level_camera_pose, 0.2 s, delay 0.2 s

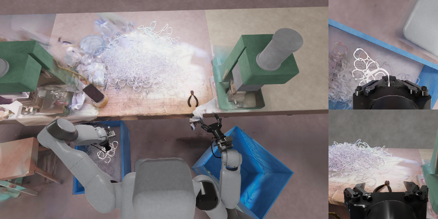R 260 1010 346, -32 25 91, 95 2 32, 88. L -423 1364 180, -2 98 -17, 50 -14 -86, 2. Camera 1154, 0 94 35, 100 0 0
R565753336468525591595502532088 L394841295498598483550486414002

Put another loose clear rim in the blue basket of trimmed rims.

L390857292498598483550486415000
